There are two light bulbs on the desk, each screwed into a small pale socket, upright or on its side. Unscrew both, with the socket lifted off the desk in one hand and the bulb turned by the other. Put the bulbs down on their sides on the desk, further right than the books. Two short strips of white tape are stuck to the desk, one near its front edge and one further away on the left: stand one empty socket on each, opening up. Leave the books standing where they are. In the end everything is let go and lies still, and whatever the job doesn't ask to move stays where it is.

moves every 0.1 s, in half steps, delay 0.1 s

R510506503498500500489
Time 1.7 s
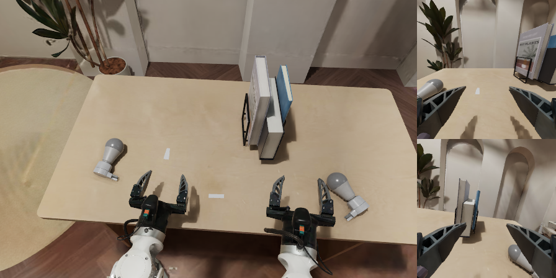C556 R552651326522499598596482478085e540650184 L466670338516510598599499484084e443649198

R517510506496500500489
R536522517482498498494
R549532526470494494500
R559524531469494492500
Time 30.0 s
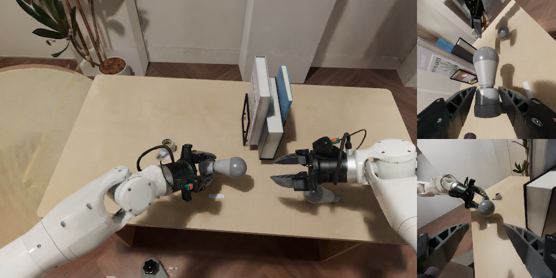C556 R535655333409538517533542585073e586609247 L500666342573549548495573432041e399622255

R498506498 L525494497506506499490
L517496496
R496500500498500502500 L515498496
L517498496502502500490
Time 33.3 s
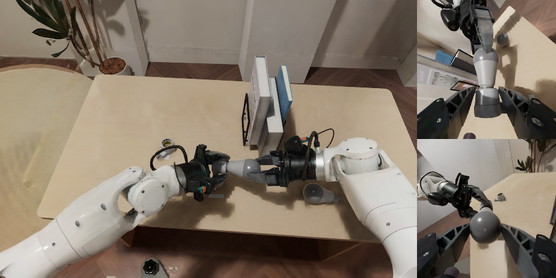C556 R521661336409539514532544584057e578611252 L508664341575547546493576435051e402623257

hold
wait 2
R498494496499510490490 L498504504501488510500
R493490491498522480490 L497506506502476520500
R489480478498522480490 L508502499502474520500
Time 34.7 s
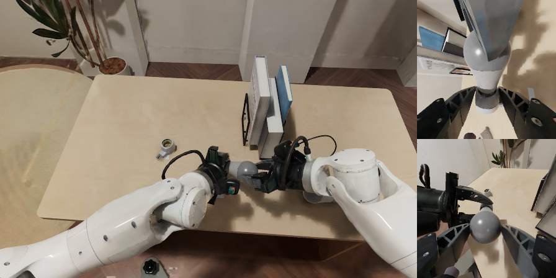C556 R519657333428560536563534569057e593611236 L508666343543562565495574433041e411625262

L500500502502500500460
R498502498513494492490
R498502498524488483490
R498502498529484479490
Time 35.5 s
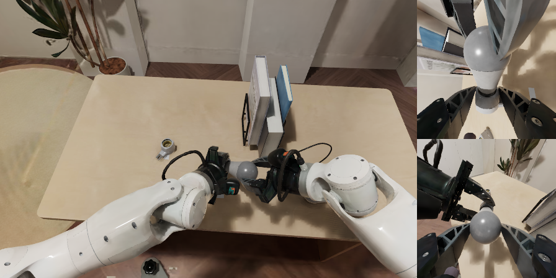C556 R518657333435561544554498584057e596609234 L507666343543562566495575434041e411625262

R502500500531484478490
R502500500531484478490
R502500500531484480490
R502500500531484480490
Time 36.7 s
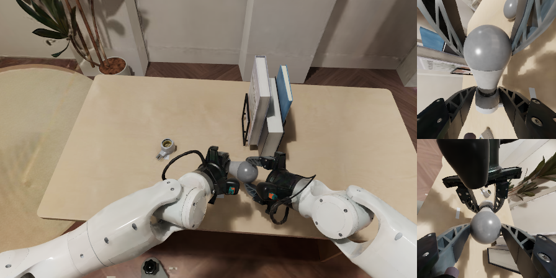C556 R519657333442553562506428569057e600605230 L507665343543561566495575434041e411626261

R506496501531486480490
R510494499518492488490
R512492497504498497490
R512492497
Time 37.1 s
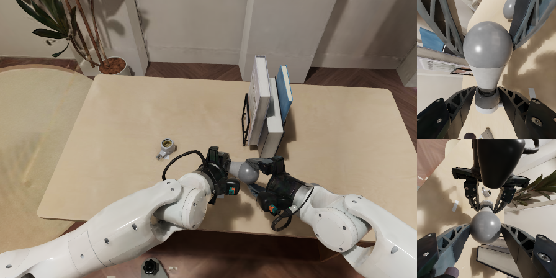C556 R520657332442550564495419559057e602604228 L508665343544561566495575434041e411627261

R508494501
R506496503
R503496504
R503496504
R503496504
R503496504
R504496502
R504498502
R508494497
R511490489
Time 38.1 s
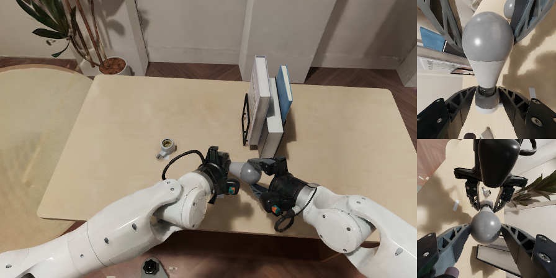C556 R521656332442550564495419559057e603603227 L508665343543561566495575434041e411627261

R520486484
R525484481
R536490484 L500506496498500498490
R550494490500500502490 L499512494497498494490
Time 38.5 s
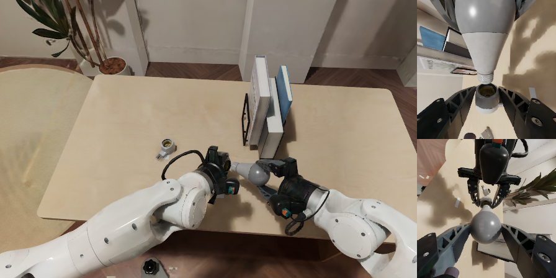C556 R527653329443550565495419558057e605600222 L507666343543562566495574433041e411627260

R565500498495510507490 L497514492496496483490
R570506503491520511490 L495512491493494475490
R570512505488522513490 L493512491489492472490
R570514505486524514490 L495510493491492471490
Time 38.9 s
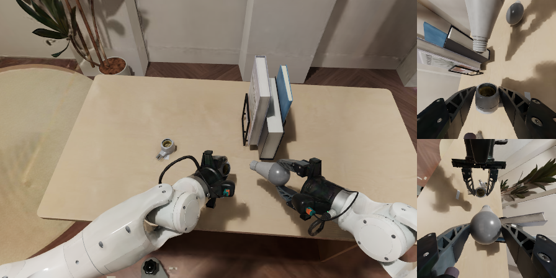C556 R541653330447550569508422562057e608598217 L507668341550558565509571430041e409631255

R570516506488524517490 L495510493491492473490
R569518508490524517490 L493512491489492474490
R569522508490524515490 L497506494489494474490
R567522508490522515490 L497508494489494474490
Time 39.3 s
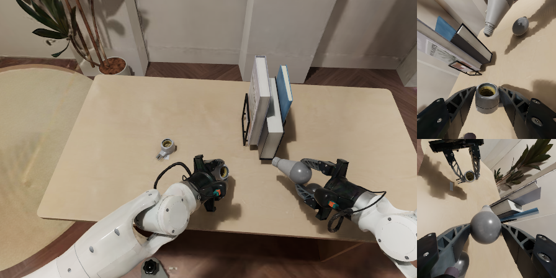C556 R556656332454549574528429565057e609597213 L506670340558552563525562426041e408634248

R567522510490522515490 L497506496489494474490
R569522510490522515490 L495508493489494474490
R567524510492522515490 L495508495489494474490
R567526512492522517490e497518496 L497508494489496476490
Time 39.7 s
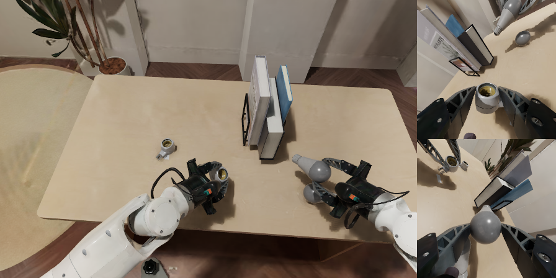C556 R570659335461549578546437563057e609598212 L505672338564545562538550423041e408637243

R565528512492522517490e494520497 L497508496489496476490
R561528511494522517490 L495508495487496474490e509516473
R561530511494522517490 L495510495487496474490e511516473
R561530513494522519490 L495510495485496474490
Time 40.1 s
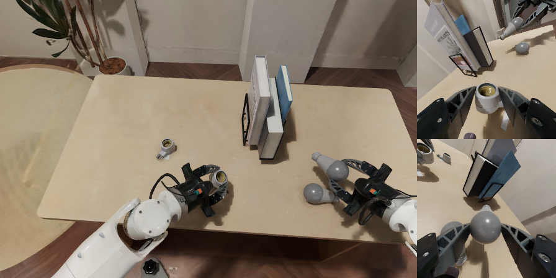C556 R585664338468548582564447556057e608601213 L505673337571539559548536420041e409639238

R561532513494522519490 L495512493485498474490
R561534511494524519490 L495512495485498474490
R559538511495526522490 L497518496483498474490
R557540513495526524490 L497518496481498472490
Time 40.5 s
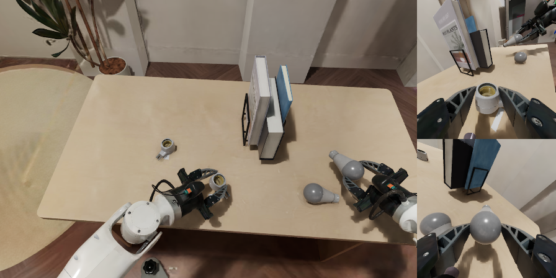C556 R598669341476547585580460544057e606604215 L504676336577531556554517417041e411641235

R551544510495524524490 L497522496483498476490
R547542510497522522490 L496522498486498480490
R524530505499514512490 L498512498491500489490
R510522501499506506490 L498508500
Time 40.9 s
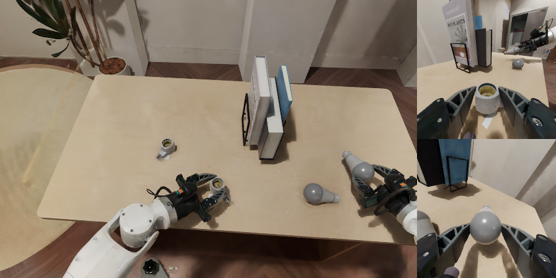C556 R608676343483545587591472532057e603609218 L504680335580526553555501417041e413643234

R508518503500504504490 L500506502
R510524501 L500508500
R508524503 L502510500
R508526501 L502512498
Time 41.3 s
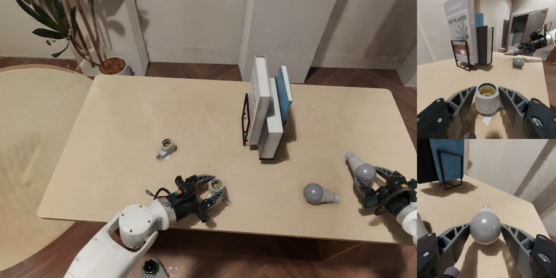C556 R611679344484545588592474530057e601611221 L503682335580526554555501417041e413643234

R506524503 L504514497
R504524502 L504514498
R500522502 L504512498
R498518500 L502508498
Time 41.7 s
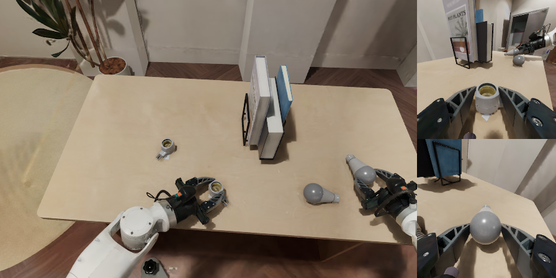C556 R613683344485545588592474530057e599614223 L503685335580526554555500417041e414643234

R496516500 L504508498
R494518499 L504510498
R494520501 L504510498
R494516499 L504508498
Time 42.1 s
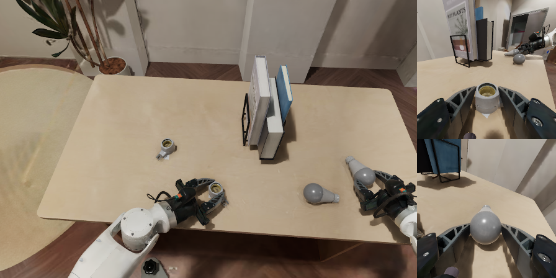C556 R614686344485545588592474530057e598615225 L503686335580525554555501417041e415644234

R494508499 L502506498
R492508499 L502506496
R492508499 L502506496
R492506499 L502506496
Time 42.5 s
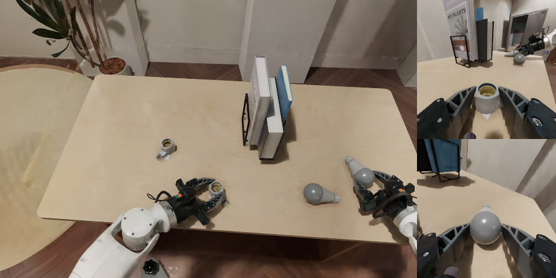C556 R614686345485545588592474529057e597616226 L503686335581525554555501417041e415644234

R492506497 L502506496
R492506497 L502506496
R494506497 L502506496
R496506498 L500506496
R496506498 L500506496
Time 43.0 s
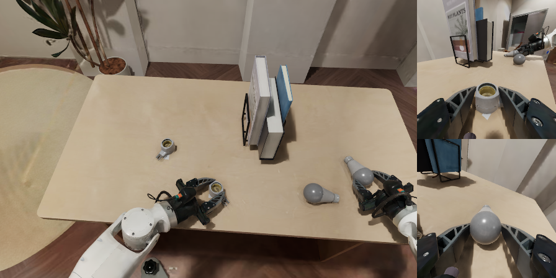C556 R613686345484545588592474530057e597616226 L503686335581525554555501417041e415644234

R498506498498500502518 L500504496498500500526
R498504498498500502518 L500504496498500500526
R498502496500500502515 L500502496500500498522
R500492500 L500490502502500498505
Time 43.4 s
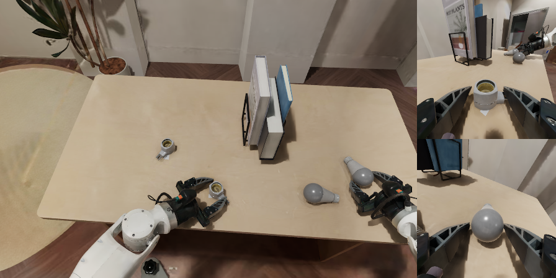C556 R612688344483546587592475531073e597616226 L503688334581526553555500417063e415644234

R503480492 L492480497
R503468488 L487468494
R503454478 L475456491
R497444471 L471446486
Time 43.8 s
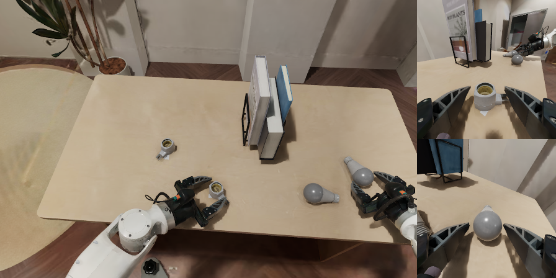C556 R612683341484546587592475530073e601612220 L501683332581526553555500416066e411642232

R497442471 L469444486
R495446473 L472448484
R498466486 L483468492
R500486496 L494488499
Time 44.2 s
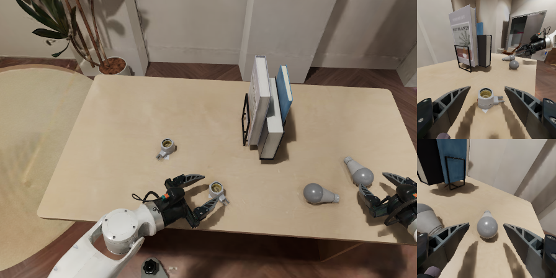C556 R612674336483545588592475530073e606606212 L496674329581526553555500416066e406640228

R500494502 L498496502
R504494502 L498496502
R504494502 L498496502
R504494502 L498496504
R504494502 L498496502
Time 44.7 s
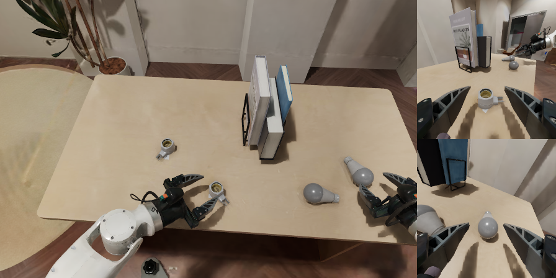C556 R611674336483545588592475530073e606606212 L496674329581526553555500416066e405640228

R502496500
hold
hold
hold
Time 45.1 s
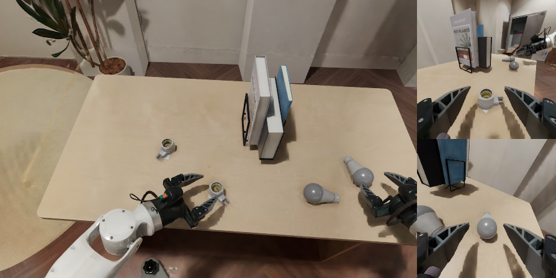C556 R612673336484545588592475530073e606606212 L496674329581525553555500417066e405640228

hold
hold
hold
hold
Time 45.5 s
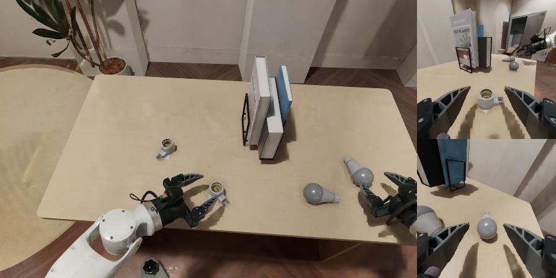C556 R611673336484545588592475530073e606606212 L496674329581525553555500417066e405640228

hold
hold
hold
hold
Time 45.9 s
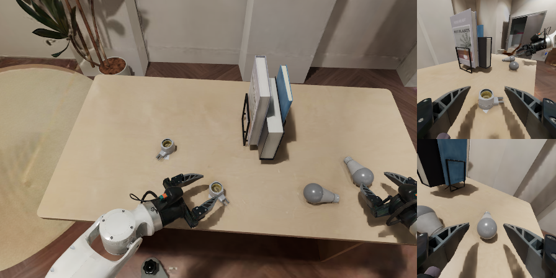C556 R611673336484545588592475530073e606606212 L496674329581525553555500417066e405640228

hold
hold
hold
hold
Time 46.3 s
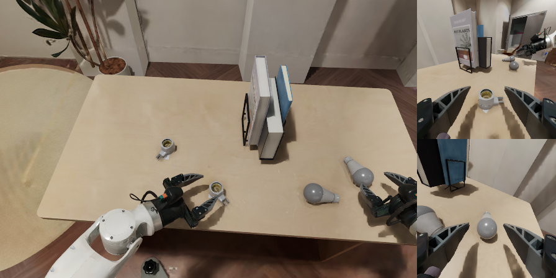C556 R611673336484545588592475530073e606606212 L496674329581525553555500417066e405640228

done
